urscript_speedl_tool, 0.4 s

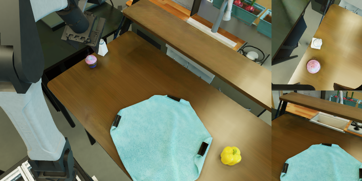R -170 502 504, 13 91 39, 95 0 -31, 73. Camera 619, 0 83 55, 100 0 0

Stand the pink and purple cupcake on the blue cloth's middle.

speedl(in_tool([-0.002, -0.011, 0.044, 0.01, -0.01, -0.02]), a=5)
rq_move(1)
